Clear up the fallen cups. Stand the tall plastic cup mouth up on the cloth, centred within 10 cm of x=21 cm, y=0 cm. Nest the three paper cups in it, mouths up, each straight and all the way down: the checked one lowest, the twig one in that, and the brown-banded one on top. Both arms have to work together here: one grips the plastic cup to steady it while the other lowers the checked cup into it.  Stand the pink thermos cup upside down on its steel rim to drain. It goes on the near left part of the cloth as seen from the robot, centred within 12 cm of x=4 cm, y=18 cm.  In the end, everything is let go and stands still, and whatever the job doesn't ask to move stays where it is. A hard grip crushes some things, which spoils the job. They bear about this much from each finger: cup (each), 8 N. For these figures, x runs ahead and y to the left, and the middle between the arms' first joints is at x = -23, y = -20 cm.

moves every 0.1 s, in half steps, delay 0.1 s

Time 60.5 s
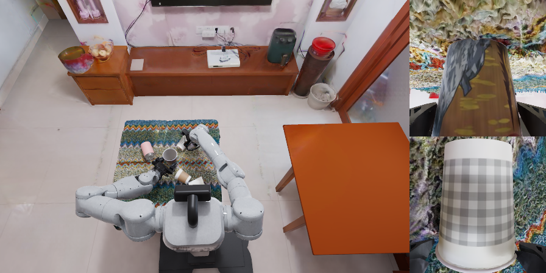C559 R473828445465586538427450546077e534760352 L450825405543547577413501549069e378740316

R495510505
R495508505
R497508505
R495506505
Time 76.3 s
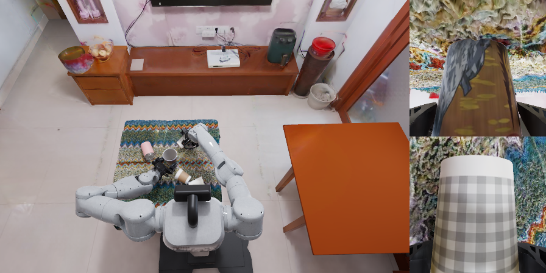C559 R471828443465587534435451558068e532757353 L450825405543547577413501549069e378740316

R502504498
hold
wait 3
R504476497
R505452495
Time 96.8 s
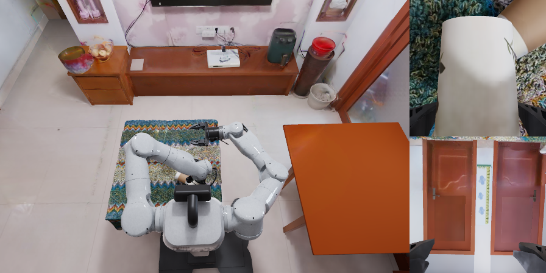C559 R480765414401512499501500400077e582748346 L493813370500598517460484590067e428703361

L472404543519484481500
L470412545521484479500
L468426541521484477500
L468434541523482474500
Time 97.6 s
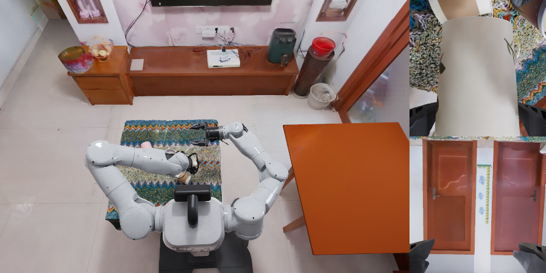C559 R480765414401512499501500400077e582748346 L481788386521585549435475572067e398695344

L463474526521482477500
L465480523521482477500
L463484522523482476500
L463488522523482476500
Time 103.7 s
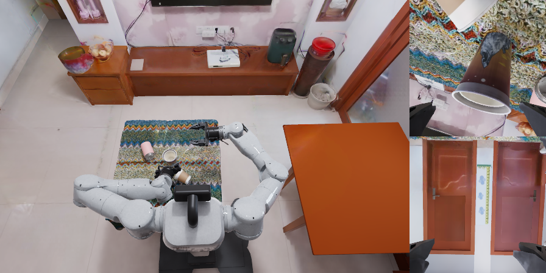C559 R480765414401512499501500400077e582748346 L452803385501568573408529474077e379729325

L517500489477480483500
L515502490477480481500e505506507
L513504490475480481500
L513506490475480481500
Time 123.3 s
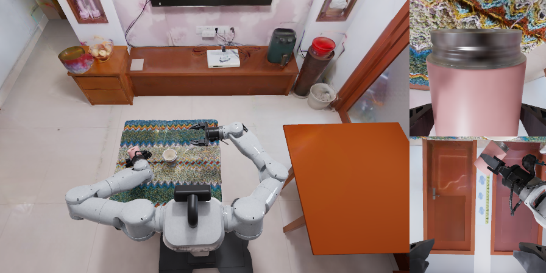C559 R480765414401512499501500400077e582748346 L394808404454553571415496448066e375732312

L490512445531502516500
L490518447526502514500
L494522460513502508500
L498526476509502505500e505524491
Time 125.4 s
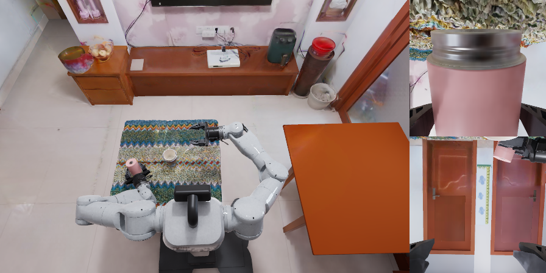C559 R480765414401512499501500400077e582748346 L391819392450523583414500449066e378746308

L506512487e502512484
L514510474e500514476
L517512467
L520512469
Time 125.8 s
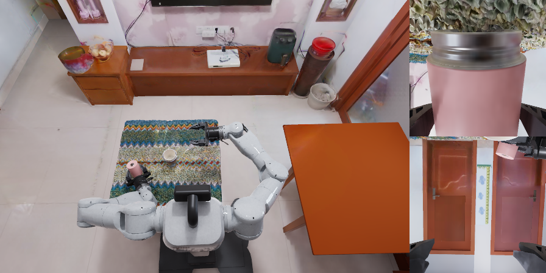C559 R480765414401512499501500400077e582748346 L393821388450523584414500449066e379749307

L513510480498500498513
L506508489498500498512
L503504495498500500508
L501504496
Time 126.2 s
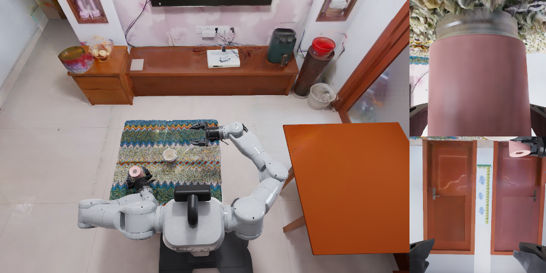C559 R480765414401512499501500400077e582748346 L394822386450523583414500448077e379749306

L504504497
L504504497
L513496480
L521488463
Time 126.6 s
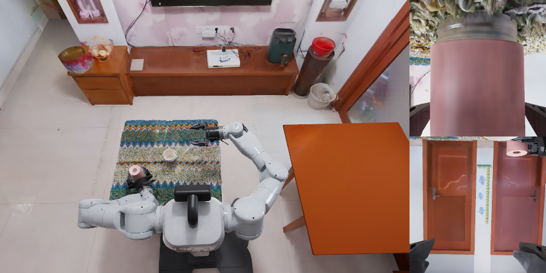C559 R480765414401512499501500400077e582748346 L395821385450523583414500449078e379750304

L529482447e494502460
L532478443e497510440
L521484452
L521456465500498500500
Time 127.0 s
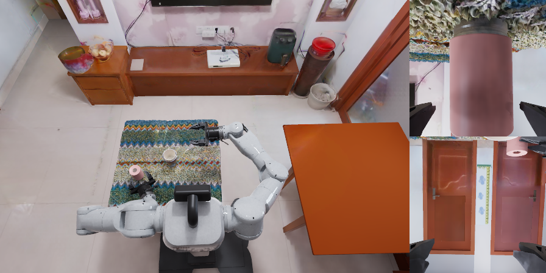C559 R480765414401512499501500400077e582748346 L402818375451524584414500449078e378750296

L528422472503500504500
L523426476500498498500
L514442484497498494500
L507466495
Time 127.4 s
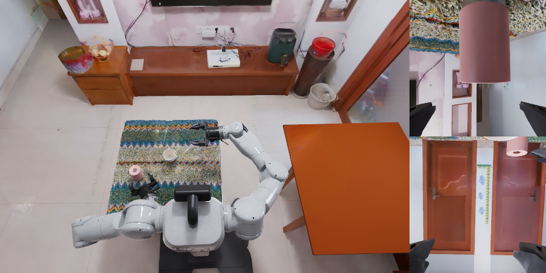C559 R480765414401512499501500400077e582748346 L407804371451524584414500449078e378749287

L502490498e502500488
hold
hold
hold
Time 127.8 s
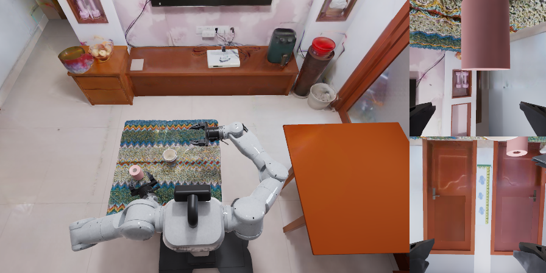C559 R480765414401512499501500400077e582748346 L407803370451525583414500449078e378748285

hold
hold
hold
hold
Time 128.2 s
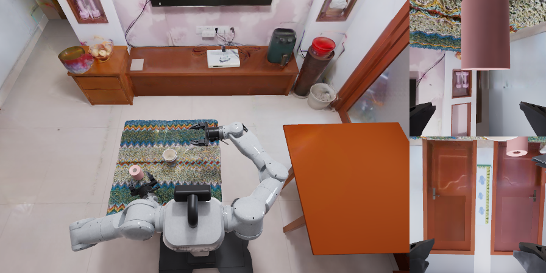C559 R480765414401512499501500400077e582748346 L407802370451524583414500449078e378748285

hold
hold
hold
hold
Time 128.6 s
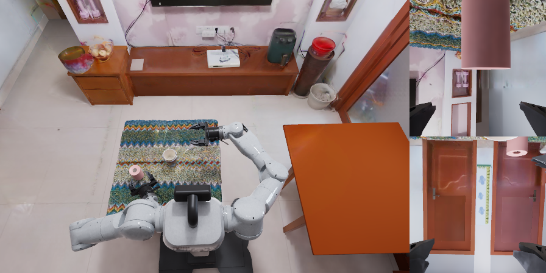C559 R480765414401512499501500400077e582748346 L407802370451524584414500449078e378748285

hold
hold
hold
hold
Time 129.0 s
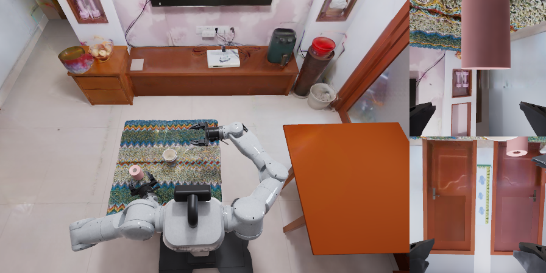C559 R480765414401512499501500400077e582748346 L407802370451524584414500449078e378748285

done
